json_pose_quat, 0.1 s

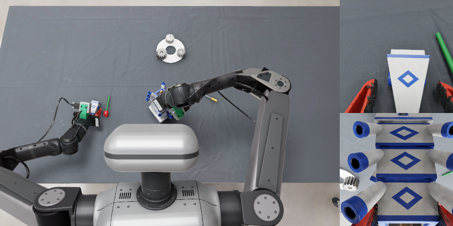R 403 -14 199, 34 25 -91, -59 81 0, 45. L 414 295 22, 78 -19 -60, -23 -97 2, 54. Camera 30 -19 1142, 31 -2 -95, -3 -100 1
{"right": {"position": [0.403, -0.014, 0.199], "rotation": [0.206, -0.303, 0.928, 0.069], "gripper": 0.045}, "left": {"position": [0.414, 0.295, 0.022], "rotation": [0.059, 0.889, -0.097, 0.443], "gripper": 0.054}}

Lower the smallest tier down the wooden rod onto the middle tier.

{"right": {"position": [0.402, -0.014, 0.202], "rotation": [0.206, -0.303, 0.928, 0.068], "gripper": 0.058}, "left": {"position": [0.427, 0.292, 0.016], "rotation": [0.061, 0.888, -0.096, 0.446], "gripper": 0.053}}
